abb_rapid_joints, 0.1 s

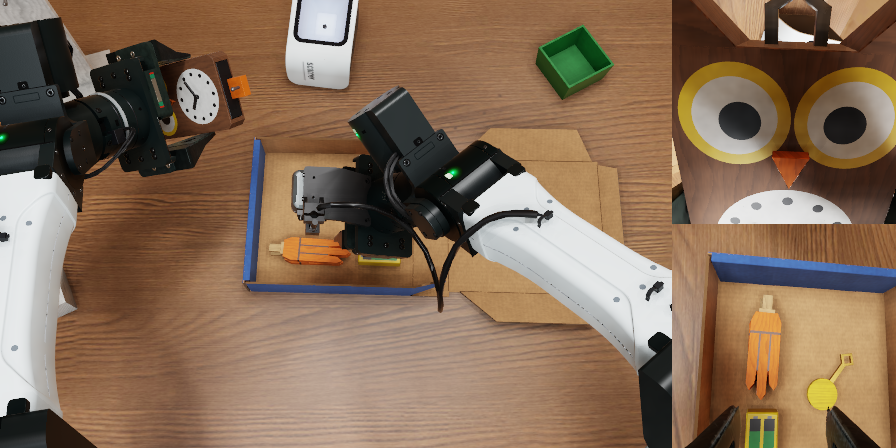R joints 38 103 75 -35 -18 -48, 306 57 127, 14 51 -85, 99 -3 15, 41. L joints 8 88 74 -38 35 -97, 406 211 237, 57 -51 -64, 81 24 53, 77. Camera 35 39 905, 32 3 -95, -1 -100 -4
T_ROB_R: MoveAbsJ [38.4,102.7,75.0,-35.0,-18.4,-48.1], vmax, fine, tool0;
T_ROB_R: g_MoveTo 40.8;
T_ROB_L: MoveAbsJ [7.8,88.4,74.3,-38.0,35.4,-97.2], vmax, fine, tool0;
T_ROB_L: g_MoveTo 76.7;

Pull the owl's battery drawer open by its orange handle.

T_ROB_R: MoveAbsJ [31.5,89.5,69.0,-30.9,-26.4,-56.1], vmax, fine, tool0;
T_ROB_R: g_MoveTo 40.7;
T_ROB_L: MoveAbsJ [2.6,87.7,69.4,-38.3,35.9,-96.5], vmax, fine, tool0;
T_ROB_L: g_MoveTo 55.7;
